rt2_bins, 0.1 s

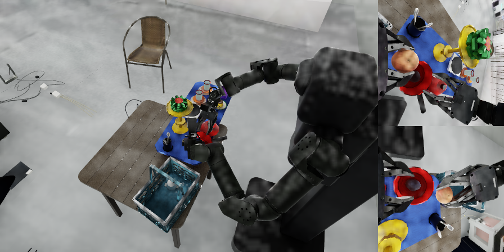R 473 -11 240, 8 61 -79, 100 -9 3, 47. L 504 88 249, 32 -63 -71, -89 -45 0, 47. Camera 228 750 1192, 26 -60 -75, -92 -39 0

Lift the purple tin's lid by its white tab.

0 128 121 134 132 123 121 145 126 123 127 129 128 125 251
